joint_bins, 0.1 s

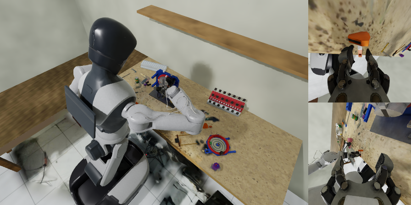R joints 7 -38 -20 -107 41 3 25, 409 -26 239, 18 79 -58, 39 -60 -70, 100. L joints 102 -56 -67 -119 11 47 -37, 257 139 29, 27 -40 -88, 46 -74 48, 33. Camera -269 -590 1164, 47 43 -77, 67 -74 0

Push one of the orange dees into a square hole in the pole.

128 128 128 128 128 128 128 212 127 127 129 130 129 127 129 69
